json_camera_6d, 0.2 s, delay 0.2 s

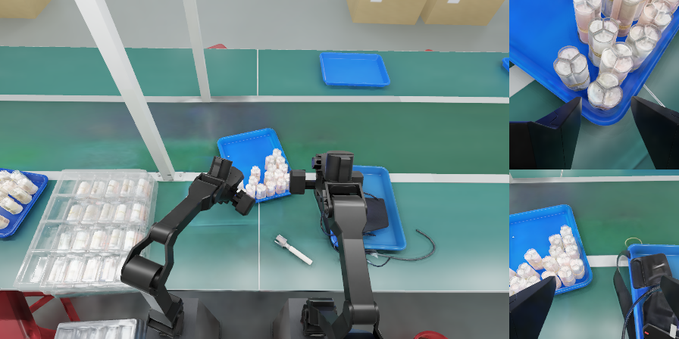R 184 15 800, 1 -28 96, 100 2 0, 86. L -62 80 974, 34 8 94, 79 52 -33, 40. Camera 950, 1 -56 -83
{"right": {"position": [0.184, 0.015, 0.800], "rotation": [0.018, -0.961, -0.276, 1.000, 0.019, 0.000], "gripper": 0.086}, "left": {"position": [-0.062, 0.080, 0.974], "rotation": [0.515, -0.850, -0.111, 0.787, 0.520, -0.331], "gripper": 0.040}}

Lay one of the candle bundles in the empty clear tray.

{"right": {"position": [0.184, 0.015, 0.800], "rotation": [0.020, -0.961, -0.277, 1.000, 0.021, -0.001], "gripper": 0.086}, "left": {"position": [-0.052, 0.084, 1.008], "rotation": [0.538, -0.834, -0.120, 0.765, 0.543, -0.347], "gripper": 0.039}}
